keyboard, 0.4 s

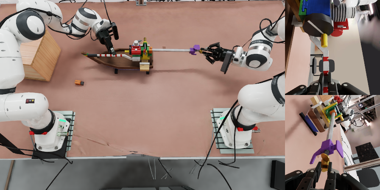R 363 873 641, -88 22 42, 2 -87 49, 18. L -169 849 600, 48 -2 -88, 1 -100 2, 12. Camera 1027, 0 93 37, 100 0 0

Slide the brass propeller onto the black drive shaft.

R> a3 x17 L> x12
